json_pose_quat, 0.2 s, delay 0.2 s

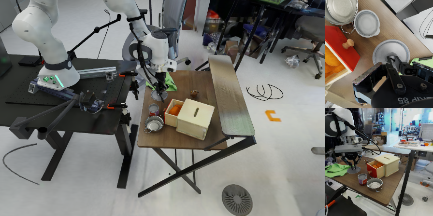R 525 19 82, 0 1 -100, -71 70 1, 17. Camera 644 -761 822, -9 66 -74, 99 13 0
{"arm": {"position": [0.525, 0.019, 0.082], "rotation": [0.001, 0.386, -0.923, -0.004], "gripper": 0.017}}

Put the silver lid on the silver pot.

{"arm": {"position": [0.508, -0.056, 0.132], "rotation": [0.004, 0.383, -0.924, 0.002], "gripper": 0.000}}
